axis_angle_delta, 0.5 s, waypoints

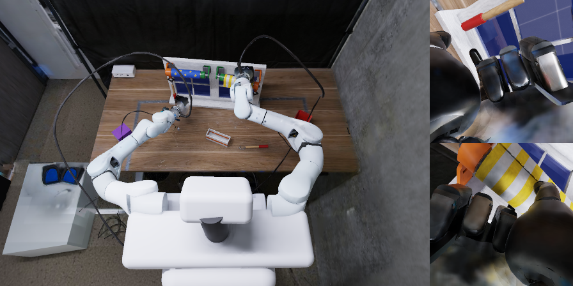R 692 -102 300, 28 -9 -96, -91 28 -29, 41, tips -25 -136 245, -24 -190 246, -5 -142 145, 20 -138 143, 37 -147 131. L 671 246 120, 68 51 -52, 62 -78 5, 32, tips -43 146 231, -43 187 229, -20 155 132, 0 156 130, 15 166 116. Camera -180 -10 1308, 46 2 -89, 2 -100 -2

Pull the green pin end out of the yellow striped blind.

right position: -0.7 -2.5 0.0; rotation: 0.15 -0.12 -0.98 0.3; gripper: 1.5; thumb: 0.0 0.0 0.0; index: 0.0 0.0 0.0; ring: 0.0 0.0 0.0
left position: 0.0 0.0 0.0; rotation: 0.73 0.24 -0.63 0.1; gripper: 3.4; thumb: 0.0 0.1 0.0; index: 0.0 -0.1 0.0
